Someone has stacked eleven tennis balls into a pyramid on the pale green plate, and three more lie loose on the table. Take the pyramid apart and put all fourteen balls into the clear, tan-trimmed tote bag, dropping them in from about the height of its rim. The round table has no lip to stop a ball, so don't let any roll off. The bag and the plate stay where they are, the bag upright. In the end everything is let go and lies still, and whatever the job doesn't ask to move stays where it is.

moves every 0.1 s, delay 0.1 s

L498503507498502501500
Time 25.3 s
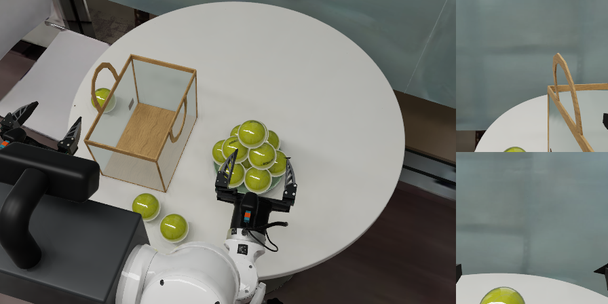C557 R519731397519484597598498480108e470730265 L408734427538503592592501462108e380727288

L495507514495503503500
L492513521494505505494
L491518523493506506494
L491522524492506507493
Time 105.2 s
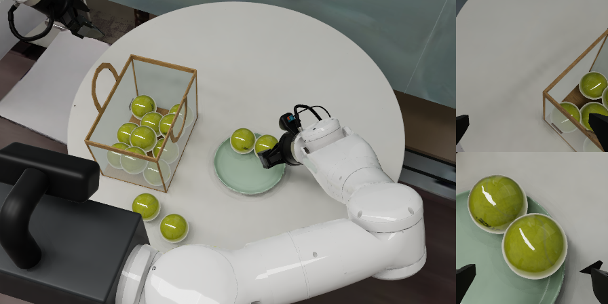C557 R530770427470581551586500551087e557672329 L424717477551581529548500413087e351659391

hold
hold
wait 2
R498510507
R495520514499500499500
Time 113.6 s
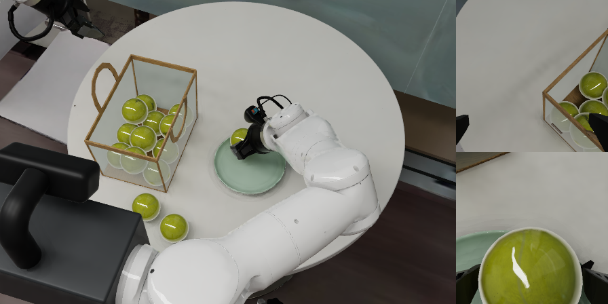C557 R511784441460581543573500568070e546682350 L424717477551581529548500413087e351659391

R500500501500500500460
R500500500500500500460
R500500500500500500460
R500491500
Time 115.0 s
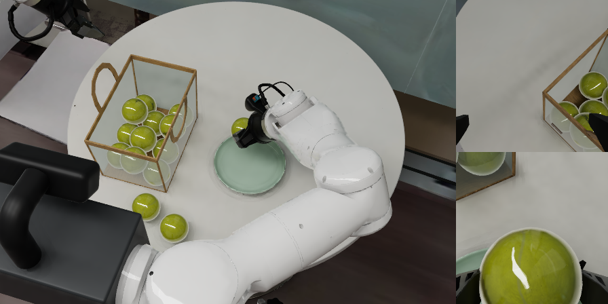C557 R510772441460581543573499568064e548676347 L424717477551581529548500413087e351659391

R475460506500495501490
R469452507500494501490
R463449508501494500490
R462451507501494500490
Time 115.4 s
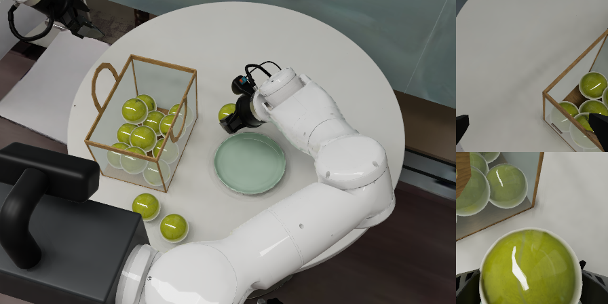C557 R501757442457581540569501572064e548669347 L424717477551581529548500413087e351659391

R459454508501493500490
R457456509501493500490
R458466507501494500490
R463474506501496500490
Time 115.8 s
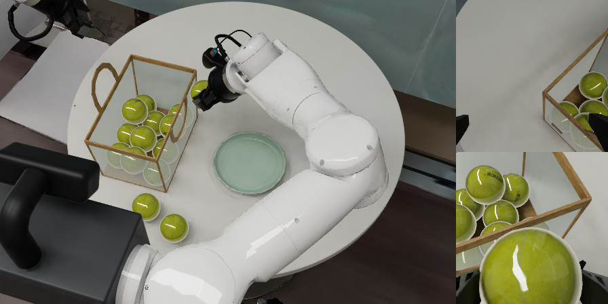C557 R485740445454581536563500578064e543662351 L424717477551581529548500413087e351659391

R465484506500496500490
R465489506501496500490
R466500506501496500490
R467509506500496500490
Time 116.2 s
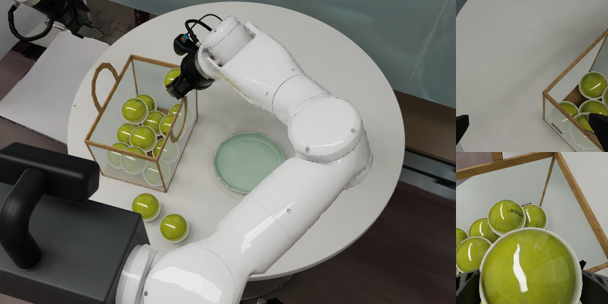C557 R471734447452581534558500581064e538659357 L424717477551581529548500413087e351659391

R470517505499497500490
R474520505500497501490
R482519503
R489516502500498500490
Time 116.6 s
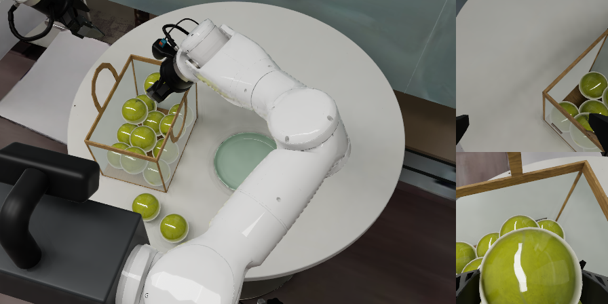C557 R459740448450581532554501584064e531662363 L424717477551581529548500413087e351659391

R495509502500499500525
R498505501500500500525
R500500501500500500521
R500496500
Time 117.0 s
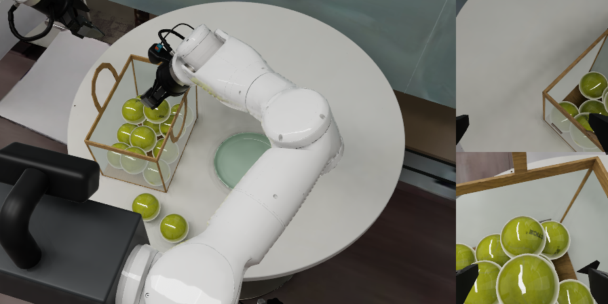C557 R457743449450581531553501585085e530664364 L424717477551581529548500413087e351659391

R502488493
R504481485
R507475476501499500500
R508473469501497500500
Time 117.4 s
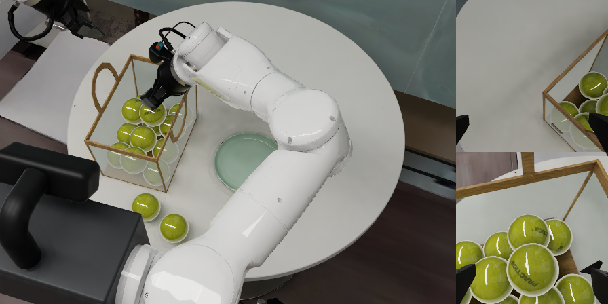C557 R459738445450581531553501585087e533661361 L424717477551581529548500413087e351659391

R509474465500496500500
R509475464500495500500
R510475464500494500500
R510475464500493500500
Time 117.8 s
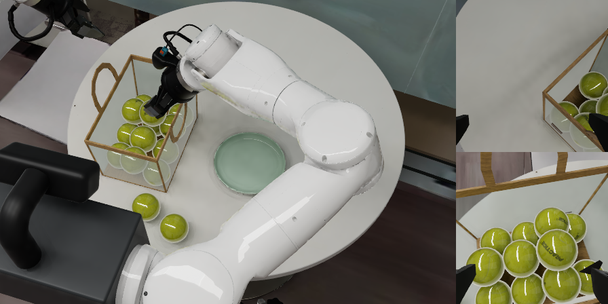C557 R463728431448581528548501588087e542656351 L424717477551581529548500413087e351659391

R506485479501496500500
R502495494
hold
hold
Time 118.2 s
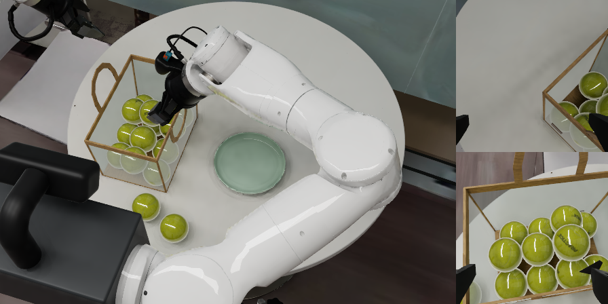C557 R465723423446580526544500590087e546653344 L424717477551581529548500413087e351659391

hold
R506510498500500498500e502502498
R521535489501499496500e508507492
R535565472501498494500e515515483
R540586449499496494500e520522475
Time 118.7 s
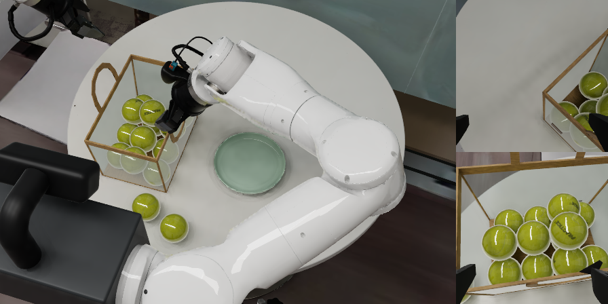C557 R470732421450582528543496590087e548655342 L424717477551581529548500413087e351659391

R530589428497493497500e521525469
R516580413496492501500e519525467
R500562410496492505500e516522467
R489542421496494507500e511517472
